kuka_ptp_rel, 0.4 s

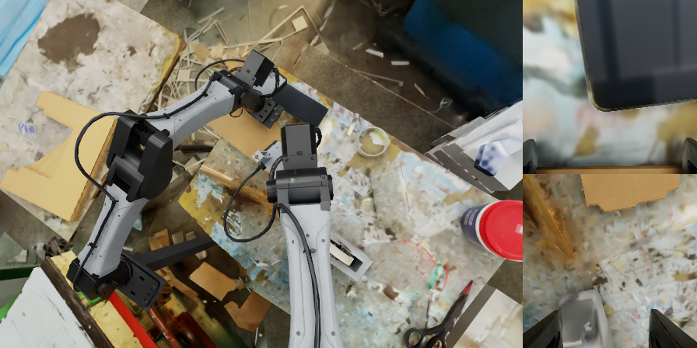R joints 34 136 114 -62 -5 -38, 391 13 183, 3 12 -99, 95 -31 0, 55. L joints -5 162 123 -37 3 5, 555 218 19, 24 -7 -97, -18 -98 3, 91. Camera 361 -26 807, 2 19 -98, 51 -85 -15

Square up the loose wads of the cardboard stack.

R: PTP_REL {A1 -0.05, A2 -0.05, A3 -0.07, A4 0.02, A5 0.00, A6 -0.04}
R: GRIP(55.5)
L: PTP_REL {A1 0.03, A2 -1.96, A3 -4.07, A4 2.47, A5 -0.08, A6 -0.01}
L: GRIP(91.8)
